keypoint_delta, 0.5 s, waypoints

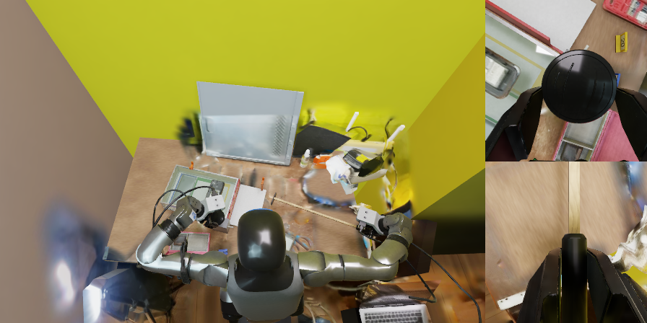R 406 1045 316, -38 91 17, 41 1 91, 18. L -125 997 346, 40 91 9, 28 -3 -96, 60. Camera 1156, -2 87 50, 100 2 0

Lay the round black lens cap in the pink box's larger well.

R500500500507501516492500483 L475507470492501564499498479
